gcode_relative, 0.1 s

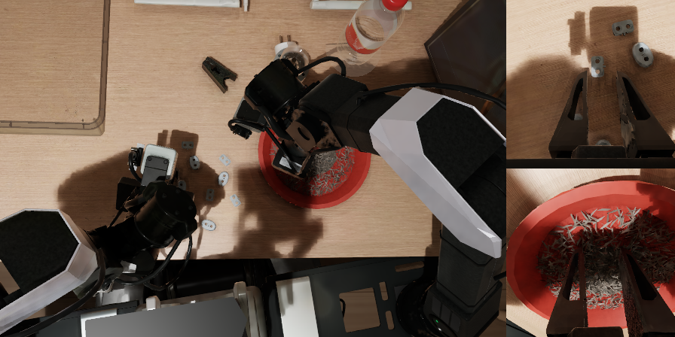R 257 -164 26, 0 0 -100, 85 -53 0, 27. L 244 34 24, 62 -24 -75, -35 -94 1, 23. Camera 149 -19 850, 10 -9 -99, -14 -99 8

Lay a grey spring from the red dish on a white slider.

T1 G91 G1 X-0.1 Y0.1 Z-2.4 A0.0 B0.0 C0.0 S26.8
T2 G91 G1 X0.0 Y0.0 Z0.0 A0.0 B0.0 C0.0 S21.4
